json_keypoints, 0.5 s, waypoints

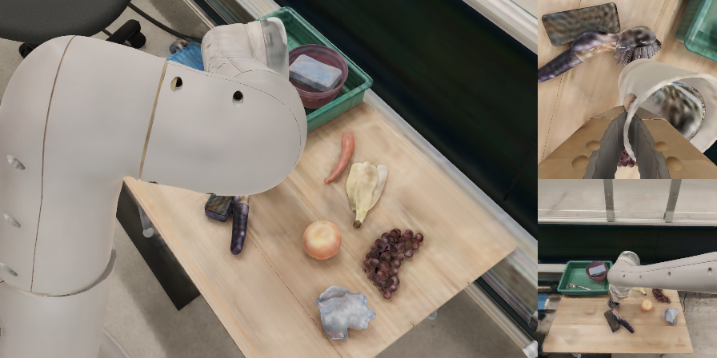R 514 5 203, 20 6 -98, 94 27 21, 10. Camera 83 -506 1046, 37 43 -82, 76 -65 1
{"arm": {"points": [490.1, -2.0, 320.4, 500.0, 1.2, 200.0, 528.0, 9.3, 206.2]}}

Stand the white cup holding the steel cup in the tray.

{"arm": {"points": [622.1, 152.8, 334.3, 635.8, 157.4, 214.6, 656.5, 163.5, 219.3]}}
